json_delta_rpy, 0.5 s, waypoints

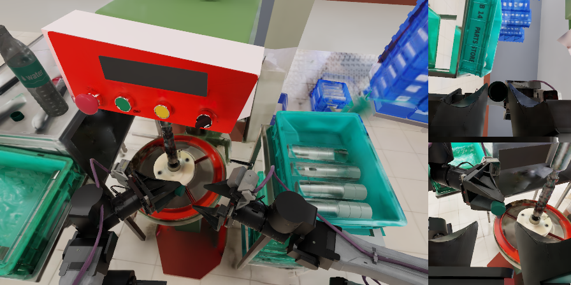R 175 89 334, 41 91 3, 91 -41 0, 55. L 213 164 305, 68 -73 -6, 5 -4 100, 29. Camera -48 70 805, 64 -1 -77, 2 -100 3

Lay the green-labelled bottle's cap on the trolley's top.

{"right": {"position": {"x": -2.5, "y": -5.4, "z": -15.8}, "rotation": {"roll": -2.0, "pitch": 1.0, "yaw": 0.0}, "grip": 0.65}, "left": {"position": {"x": 26.4, "y": 63.4, "z": 22.6}, "rotation": {"roll": 15.1, "pitch": -6.3, "yaw": 8.5}, "grip": 0.00}}
